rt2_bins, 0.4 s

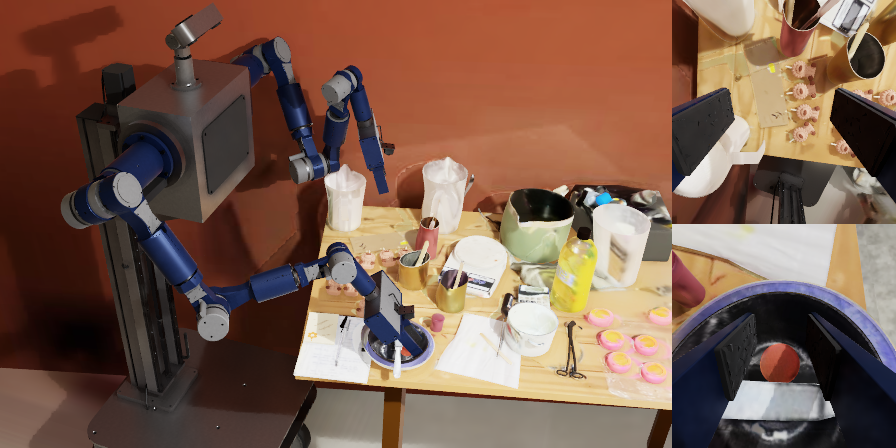R 585 -90 37, 57 16 -81, 27 -96 0, 36. L 384 274 227, 24 10 -96, 38 -93 0, 74. Camera 872 -1410 1286, -28 78 -56, 94 34 0

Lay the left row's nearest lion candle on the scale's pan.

0 123 116 154 126 127 144 147 128 128 128 128 128 128 39
